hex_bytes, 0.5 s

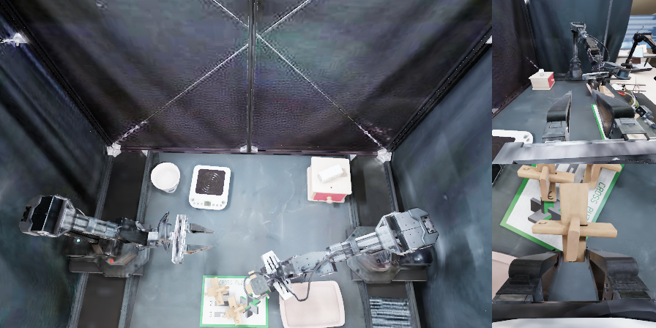R 71 1163 113, -42 90 -11, -44 -10 89, 28. L -110 1035 225, 100 -7 -3, -3 -5 -100, 41. Camera 1257, 0 90 43, 100 -1 0

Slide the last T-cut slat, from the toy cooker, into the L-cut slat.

7B574193D7DBAFB9C6FFF7FF8067F88007F97FC5D1
